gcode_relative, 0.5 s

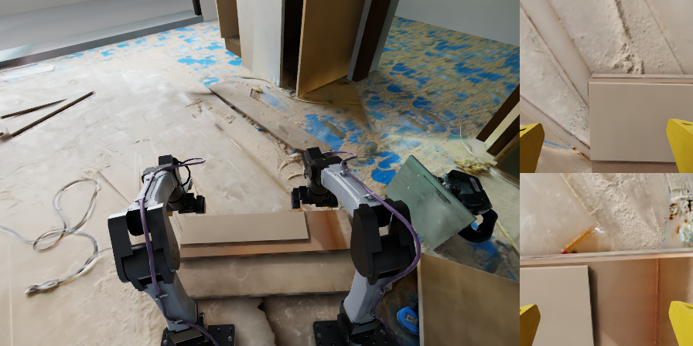R 364 -155 109, 19 -1 -98, -3 -100 0, 92. L 364 283 109, 18 2 -98, 4 -100 -2, 92. Camera -111 19 812, 67 0 -74, -4 -100 -3

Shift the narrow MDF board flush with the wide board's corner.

T1 G91 G1 X-4.3 Y-6.1 Z5.2 A0.4 B-2.1 C0.2 S92.6
T2 G91 G1 X-5.0 Y12.7 Z5.4 A-0.1 B-1.9 C0.0 S93.0
